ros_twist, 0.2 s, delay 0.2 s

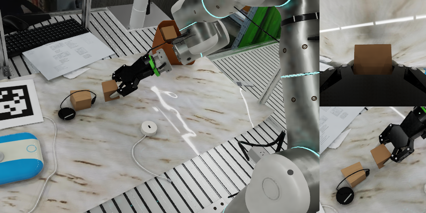R 657 17 57, 16 73 -66, -98 22 1, 56. Camera -33 464 831, 49 -52 -70, -54 -81 23

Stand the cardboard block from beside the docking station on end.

twist: {linear: {x: 0.012, y: -0.014, z: 0.008}, angular: {x: -0.39, y: 0.06, z: 0.02}}
gripper: {position: 0.016}
